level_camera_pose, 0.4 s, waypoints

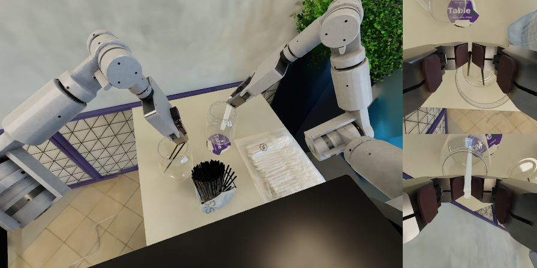R 125 564 599, -46 86 23, -47 -1 -89, 18. L -72 631 465, 30 94 17, 24 10 -97, 16. Base. Head -19 55. Camera 820, 0 80 60, 100 0 0
R531641400454586523453499411018 L482658366530594517524510403016 B500500500 E500500

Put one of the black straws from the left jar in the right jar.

R532639399452585523455499411018 L482658366530594517524510403015
